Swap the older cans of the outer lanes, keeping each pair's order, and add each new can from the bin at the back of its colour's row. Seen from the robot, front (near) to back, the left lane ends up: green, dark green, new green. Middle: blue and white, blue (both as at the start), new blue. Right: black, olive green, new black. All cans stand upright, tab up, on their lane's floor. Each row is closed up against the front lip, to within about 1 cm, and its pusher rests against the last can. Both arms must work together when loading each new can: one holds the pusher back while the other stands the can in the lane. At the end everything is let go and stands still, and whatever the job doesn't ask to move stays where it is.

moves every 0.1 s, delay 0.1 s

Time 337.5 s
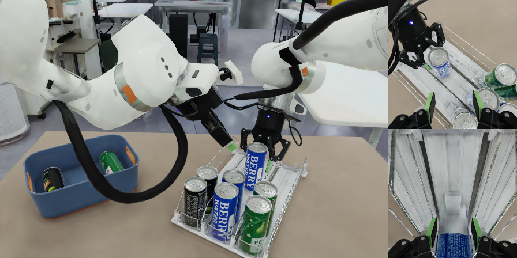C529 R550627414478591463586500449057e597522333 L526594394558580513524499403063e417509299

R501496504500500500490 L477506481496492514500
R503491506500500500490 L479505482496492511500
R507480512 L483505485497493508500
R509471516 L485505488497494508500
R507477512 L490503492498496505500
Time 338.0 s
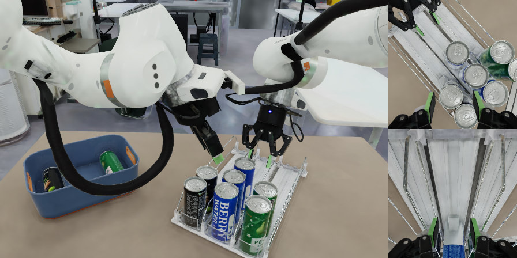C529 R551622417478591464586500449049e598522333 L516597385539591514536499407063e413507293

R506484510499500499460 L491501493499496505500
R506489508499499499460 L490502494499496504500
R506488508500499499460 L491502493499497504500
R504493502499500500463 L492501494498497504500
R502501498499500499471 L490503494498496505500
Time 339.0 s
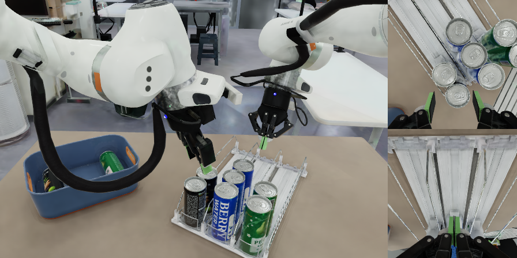C529 R554614422478590463586500449000e598524335 L509599379526596512545499411063e411506289

L494502496499498503500
L495501497499498503500
L495500497499498502500
L495500498500498502500
L496500498
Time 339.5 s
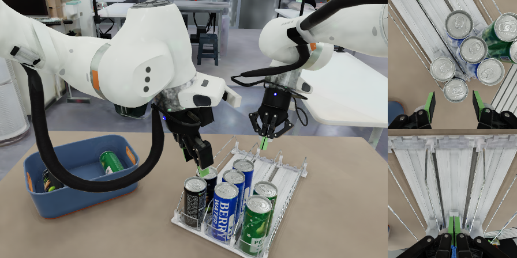C529 R554614422478590463586500449000e598523335 L506600377522597512548500412063e410506288

L498500499
L498500501
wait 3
L499504499
L500507498
L501521497
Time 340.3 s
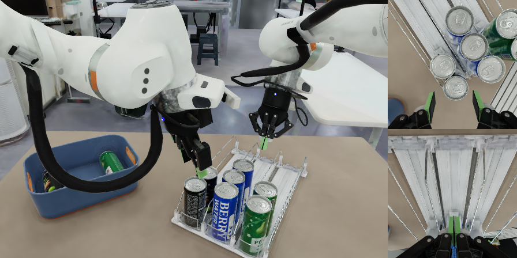C529 R554614422478590463586500449000e598523335 L505601376521597512548500412063e410506288

L502533498
L502526500
L502519501
L500515500
L500517500
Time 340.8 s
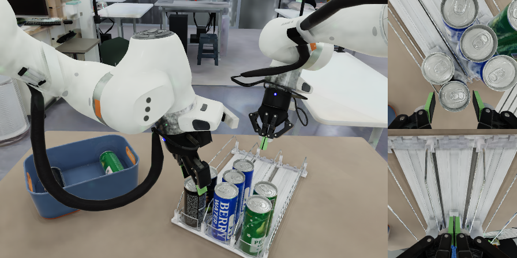C529 R554614422478590463586500449000e598523335 L505612375521597512548500413063e412507290

L502512502
L502502501500500500462
L501500500500500500462
L501500500500500500464
L500500500500500500472
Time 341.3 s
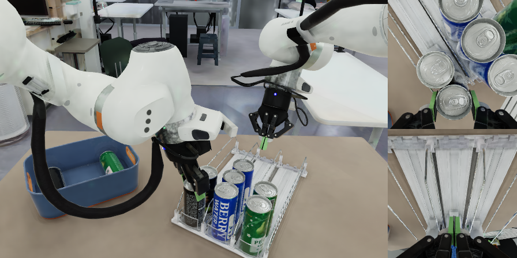C529 R554614422478590463586500449000e598523335 L506615375521597512548500413053e413507291

L500491500500500500472
L500483500500500500472
L500462500
L500447500
L500439500
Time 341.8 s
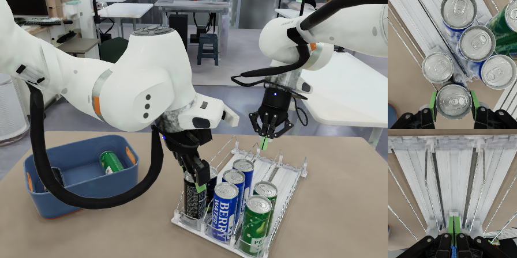C529 R554614422478590463586500449000e598523335 L506606375521597512548500412053e411507289

L500441501
L501457502
L501469502
L501487502
L500495501
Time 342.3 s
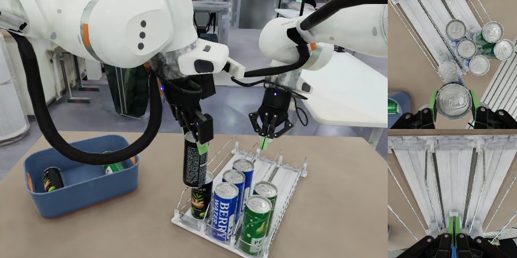C529 R554614422478590463586500449000e598523335 L506583375521597512548500412053e407506284

hold
hold
hold
hold
L496499491
L492500482500500499490
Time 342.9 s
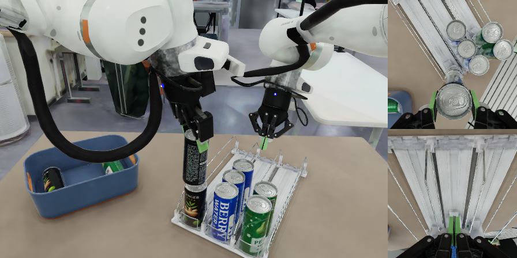C529 R554614422478590463586500449000e598523335 L506583375521597512548500412053e406506282

L487501470501500498490
L485502466502500497490
L485504465502499497490
L491503477
L493513482500500498490
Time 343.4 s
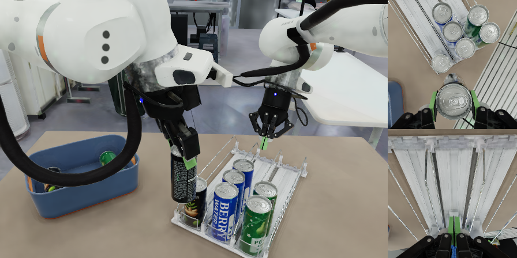C529 R554614422478590463586500449000e598523335 L499583361524596514549501413053e397507270

L494523483
L492526480501501498490
L495526488
L499530496
L501539500
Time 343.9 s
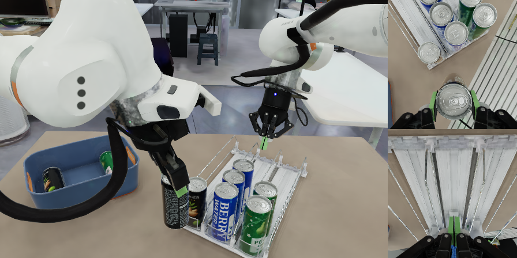C529 R554614422478590463586500449000e598523335 L496596354525596515549500413053e393509265

L503526500
L502521499
L501520500
L501525500
L502520500
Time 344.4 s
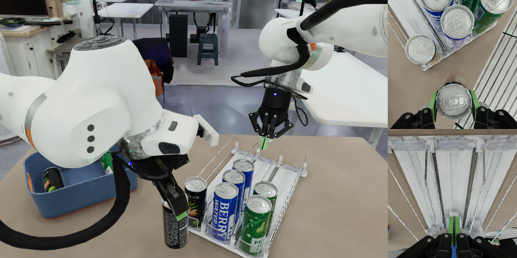C529 R554614422478590463586500449000e598523335 L496609354526596514549500413053e396507269

L502511499
L500510499
L500510500
L501509500
L502507500
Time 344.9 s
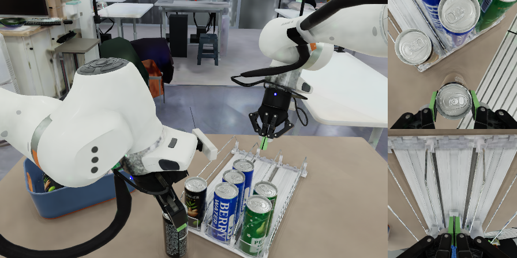C529 R554614422478590463586500449000e598523335 L496615354526596515548500413053e398507272

L502507500
L501506500
L501505500
L501504499
L501503499500500499514
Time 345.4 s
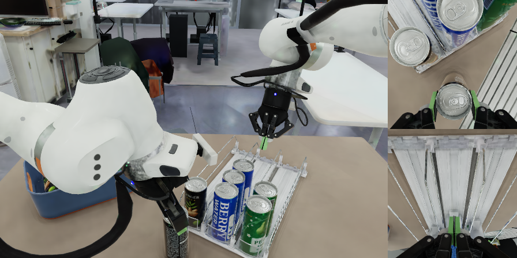C529 R554614422478590463586500449000e598523335 L496617354526596515548500413053e400507273

L501503499500500500509
L500503499500500500509
L500502499
hold
hold
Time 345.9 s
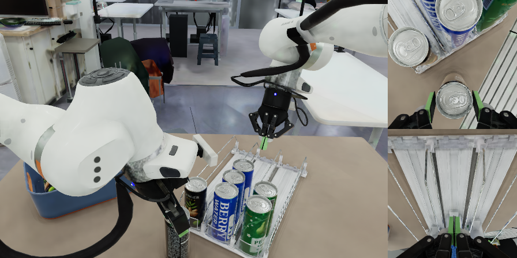C529 R554614422478590463586500449000e598523335 L496618354526595515549500413061e400507273

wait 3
L500492500
L500484500
L502469505499502502500
L503462510498504505500
L507468521496507509500
L510480528495509511500
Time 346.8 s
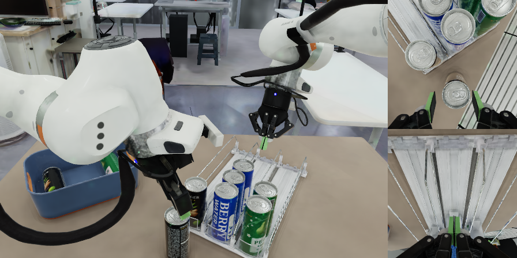C529 R554614422478590463586500449000e598523335 L498604357521597512544501410061e400507274

L511491526495508509500
L510493523496507508500
L506492517497506507500
L506493517498505507500
L506496516498505506500
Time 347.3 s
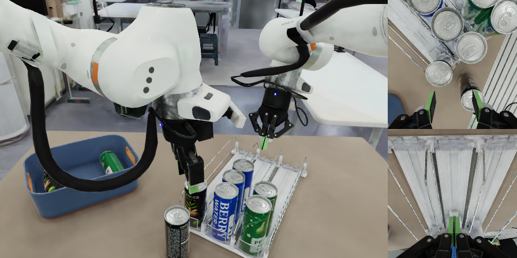C529 R554614422478590463586500449000e598523335 L502601367509599504533501406061e410506286

L504497511498504505500
L502496508499502503500
L501497507499502502500
L501497506499502502500
L502498507499502503500
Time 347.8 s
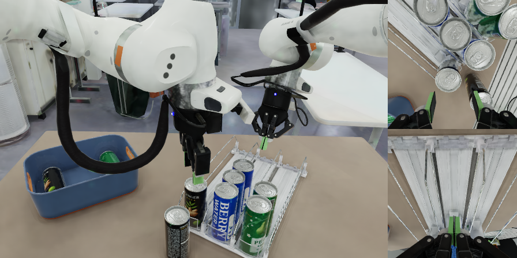C529 R554614422478590463586500449000e598523335 L505600372504600501528500404061e415507293

L502498508499502503500
L502498507499502503500
L501497505
L500498503
hold
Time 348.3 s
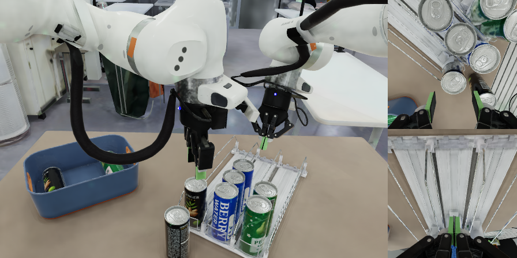C529 R554614422478590463586500449000e598523335 L506600375500600500525500403061e418508297

L498499500
L498499500
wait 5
L500513500
L500527500
L501538500
L502538501
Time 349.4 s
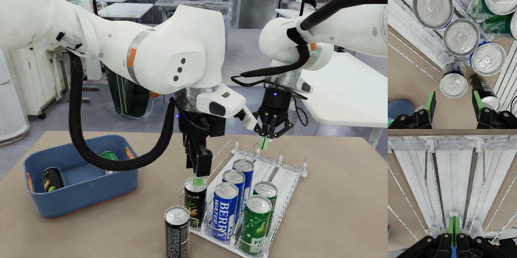C529 R554614422478590463586500449000e598523335 L505609375500600500525500403061e419509298

L501523501
L501512500
L501503500500500500463
L501502500500500500463
L501501500500500500466
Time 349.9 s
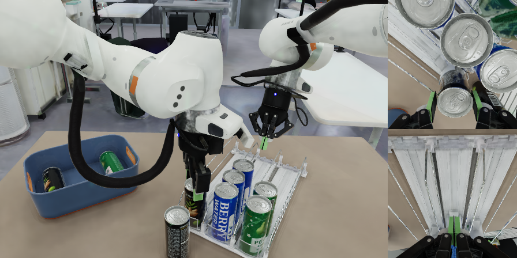C529 R554614422478590463586500449000e598523335 L505615375500600500525500403053e420509300

L501501500500500500472
L501492500500500500472
L501483500500500500472
L501461500
L501445500
L501451500
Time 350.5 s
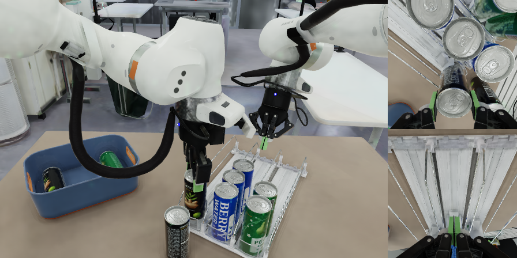C529 R554614422478590463586500449000e598523335 L505606375499600500525500403053e419509299

L501467501
L501490501
L502497500
hold
hold
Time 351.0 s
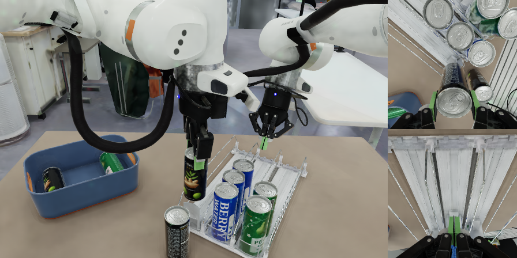C529 R554614422478590463586500449000e598523335 L505594375500600500525500403053e416508295

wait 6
L495492497
L491484494
L478473485
L469470479
L465482476
L468494477500500499490
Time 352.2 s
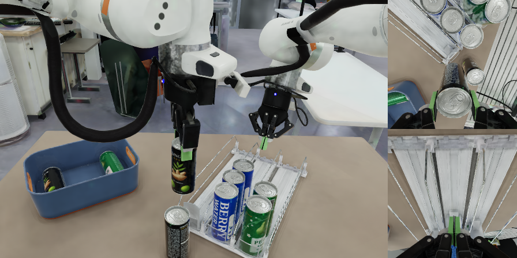C529 R554614422478590463586500449000e598523335 L497584369499600500525500403053e410506288

L470503479
L482501488
L481501487
L477506484
L470508479
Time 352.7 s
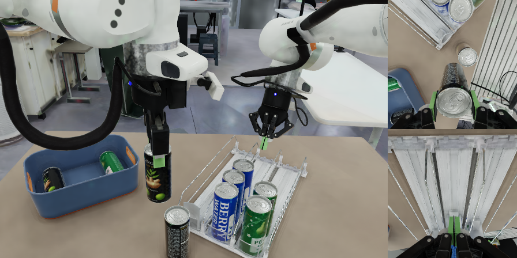C529 R554614422478590463586500449000e598523335 L485584360500600499525499403053e401506276

L476515483
L484527489501500499490
L489534493
L489533493
L490530493
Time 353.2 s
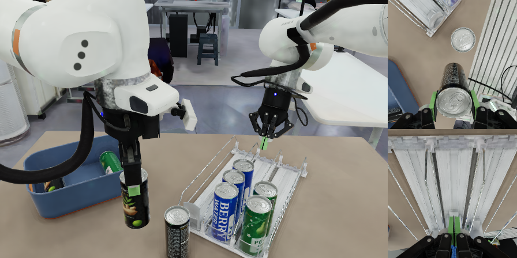C529 R554614422478590463586500449000e598523335 L475595354500600500525500403053e394508267

L492534494
L495524497
L497519498
L498517499
L498522498
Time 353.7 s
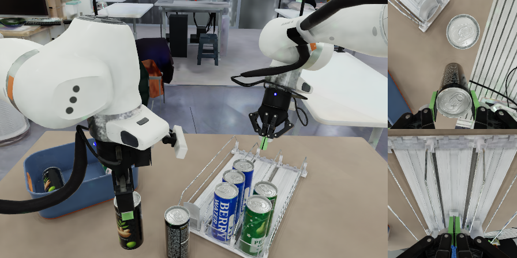C529 R554614422478590463586500449000e598523335 L472608351500600500525500403053e394508266

L499518499
L500511499
L500509499
L500509499
L500509500
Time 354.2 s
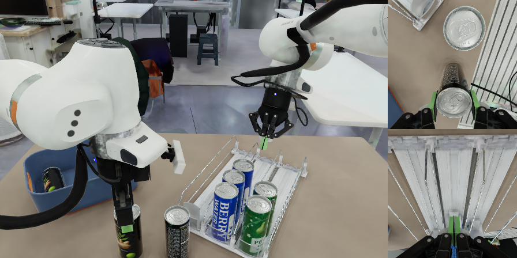C529 R554614422478590463586500449000e598523335 L471615351501600500525500403053e395508268

L500508500
L500507500
L500506500
L501505500
L500504500500500499514
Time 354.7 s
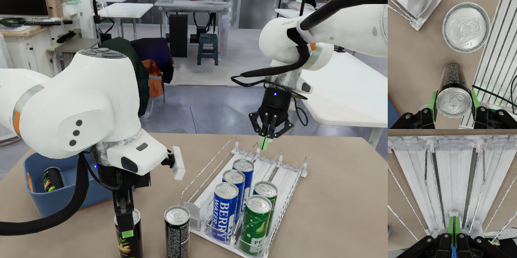C529 R554614422478590463586500449000e598523335 L471617351501600500525500403053e395508269

L500504499500500499509
L500504499500500499509
L499502499
hold
hold
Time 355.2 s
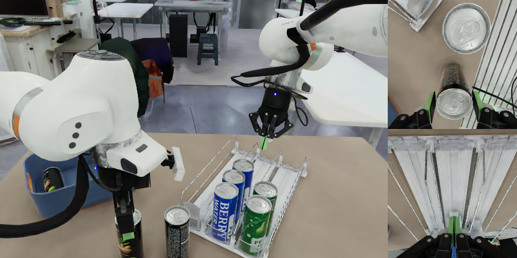C529 R554614422478590463586500449000e598523334 L471618351502600500525500403061e395508268

R497491497501497499500 L499493499
R493482493502494499500 L500485500
R484467485503489499500 L499472503499498500500
R480460479504486499500 L497466506499495500500
R477472476504487499500 L494473511498491499500
R476487476504489499500 L493484513498489498500
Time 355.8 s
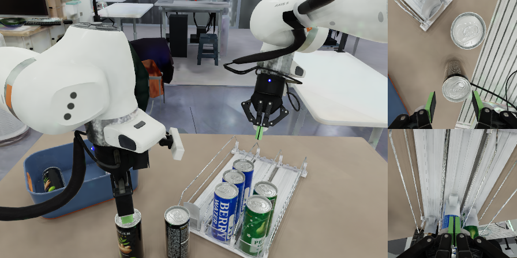C529 R545598414486593466594502466000e596519328 L471605353503600500532499405061e393508266

R477499476503490500500 L493492515497489497500
R486500487502494500500 L497495510498494498500
R486497485502494499500 L496497512498493499500
R482500482503492499500 L494499516498489498500
R474500475503490499500 L491498521498488497500
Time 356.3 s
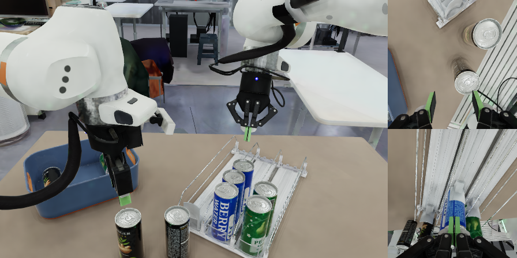C529 R537598406491594467598502479000e594515322 L468603359507600497545494411061e394508267

R475498476504491500500 L490499522497487497500
R479499478503491500500 L491499523497484497500
R484501484502494500500 L493500520497489498500
R482500483502494499500 L492500521497488497500
R482499483503493500500 L491500524497484496500
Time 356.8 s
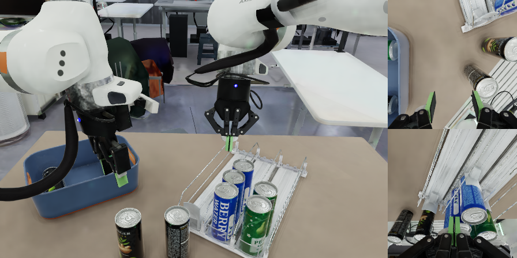C529 R525597394496596471600502494000e592513315 L463603370514599494565487425061e397507272

R479499479503491499500 L485500531497482496500
R480499480503492499500 L487501530496482496500
R485500486502494500500 L490500529496482496500
R485501487502495500500 L488500530496482496500
R487500487502495500500 L488501529496482496500
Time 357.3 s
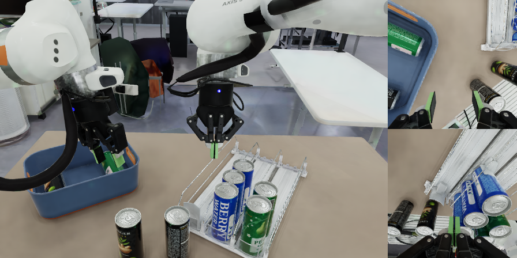C529 R515597385500597475600501507000e590512311 L457602384523597494584477451061e400506280

R487499488502495499500 L488502529496482496500
R490500491502496500500 L488505529496482496500
R491500492502496500500 L488507529496482496500
R492500492501497500500 L488508530497482496500
R493500492501497500500 L488508530497482496500
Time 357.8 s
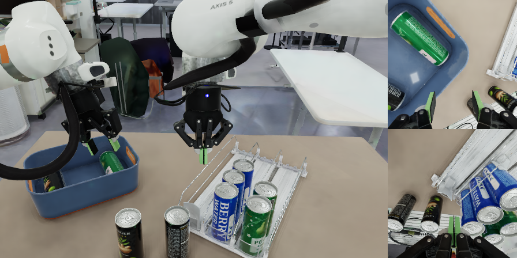C529 R509596379503597478599501515000e589511309 L449605400533594497593467486061e403506290

R493500494501497500500 L489508528496482496500
R493500495501497500500 L489508527496483496500
R494500495 L490508525497485496500
R495500496501498500500 L491507522498486497500
R497500498 L493507519498487497500
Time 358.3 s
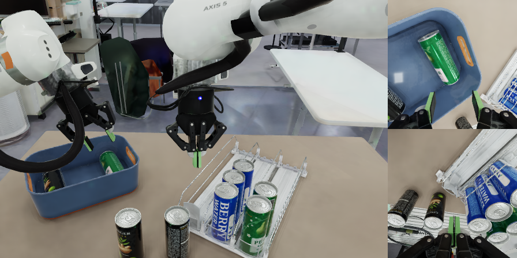C529 R506596376503598479598501519000e588511308 L444608412539592502591461514061e404507299

L493507518498489498500
L493507516497490498500
L494506515498491498500
L495505513498492498500
L495505512499492498500
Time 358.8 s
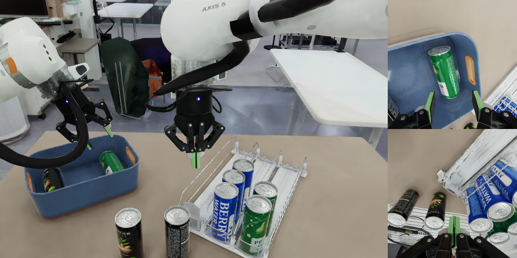C529 R505596375504598480598500520000e588511308 L441612420543590507584458534061e405509305

L497503508499496499500
L498503507499496499500
L498503506499496499500
L497503506499497500500
L497503506499497500500
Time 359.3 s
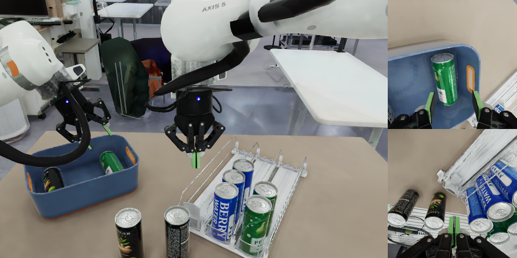C529 R505596375504598480598500520000e588511308 L439613424544590509581457540061e406509307

L497502507499496499500
L497503505499497499500
L498503505500497499500
L499502506500497500500
L499502504
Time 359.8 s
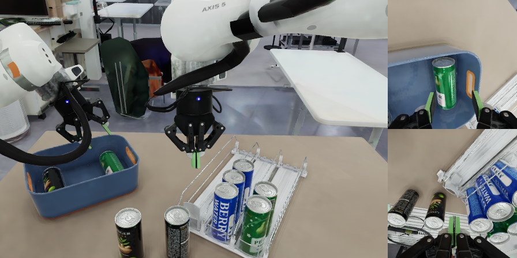C529 R505596376504598480598500520000e588511308 L438614426544589510578456545061e406510309

L499502502
hold
hold
R498510496 L502512501
R495519492 L504523502
R493525489 L508534503
